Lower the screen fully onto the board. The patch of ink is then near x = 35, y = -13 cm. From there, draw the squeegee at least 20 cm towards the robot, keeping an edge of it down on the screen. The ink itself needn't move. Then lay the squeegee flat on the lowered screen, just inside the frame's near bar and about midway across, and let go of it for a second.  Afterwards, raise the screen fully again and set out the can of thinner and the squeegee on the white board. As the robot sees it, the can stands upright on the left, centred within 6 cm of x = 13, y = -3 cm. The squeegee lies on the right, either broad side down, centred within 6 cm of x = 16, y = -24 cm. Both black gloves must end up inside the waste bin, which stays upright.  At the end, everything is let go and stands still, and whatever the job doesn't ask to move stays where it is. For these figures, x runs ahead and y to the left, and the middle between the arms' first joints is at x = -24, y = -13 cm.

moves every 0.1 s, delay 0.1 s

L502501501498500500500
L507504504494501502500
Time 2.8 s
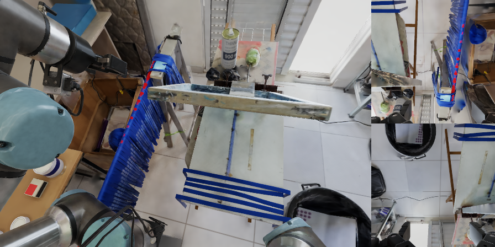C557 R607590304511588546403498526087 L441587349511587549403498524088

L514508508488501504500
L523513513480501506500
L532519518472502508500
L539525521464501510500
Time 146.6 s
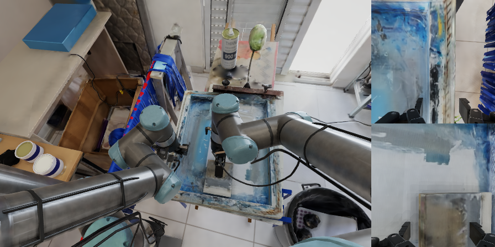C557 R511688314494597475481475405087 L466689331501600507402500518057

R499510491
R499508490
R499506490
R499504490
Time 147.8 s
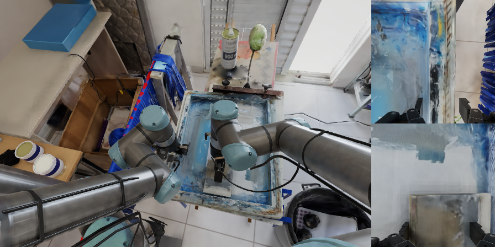C557 R510691310494597475481474405087 L466689331501600507402500518057

R498501493
R499501493499498500500
R499501493
R499501493
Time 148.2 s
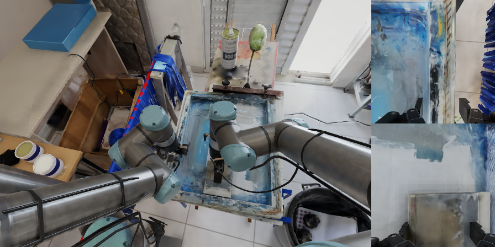C557 R510691310495597475482474405087 L466689331501600507402500518057

R499501493
R499501492
R499501492
R499501493
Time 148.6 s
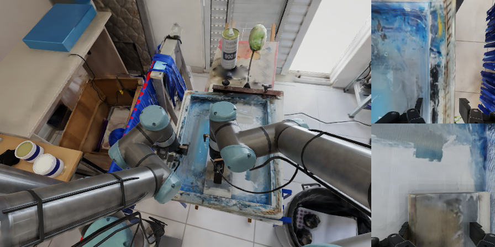C557 R510691309495597475483474405087 L466689331501600507402500518057

R500501494
R500501494
R500501495
R500501495
R500501496
R500501496
R500501496
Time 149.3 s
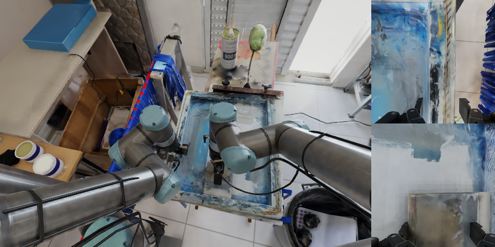C557 R510690308495597475483474405088 L466689331501600507402500518057

R500501496
R500501496
R499501496
R499501496
R499501496
R499501496
R499501496
R499500497
R499499497498500500500
R500496497492500501500
R500492497485500502500
R499488498478500504500
R499485499473500505500
R500483500470500506500
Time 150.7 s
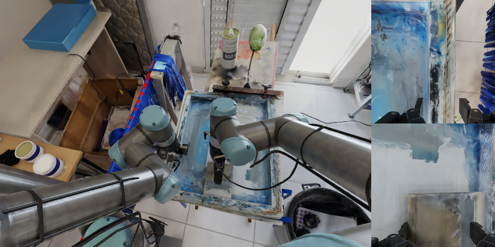C557 R510689308493593463483463409088 L466689331501600507402500518057

R500480501469500506500
R500479501468500506500
R500478502468500506500
R499476500474500505500
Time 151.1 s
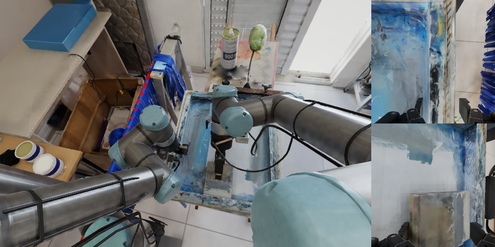C557 R510683309489578439486438423088 L466689331501600507402500518057

R499475498480500504500
R499475495485500503500
R498475494488500502500
R500500500500500500500
